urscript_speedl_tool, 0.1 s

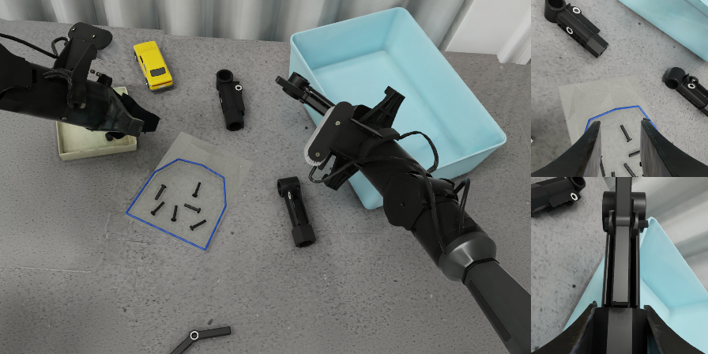R 173 575 440, -22 48 85, 46 -72 53, 30. L -110 561 413, 66 68 30, 68 -39 -62, 24. Camera 714, 9 86 51, 99 -11 0

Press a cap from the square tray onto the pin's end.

speedl(in_tool([0.108, 0.020, 0.088, -0.65, 0.41, -0.83]), a=5) # right
rq_move(255) # right
speedl(in_tool([-0.049, -0.237, 0.020, 0.66, -0.32, 0.33]), a=5) # left
rq_move(194) # left
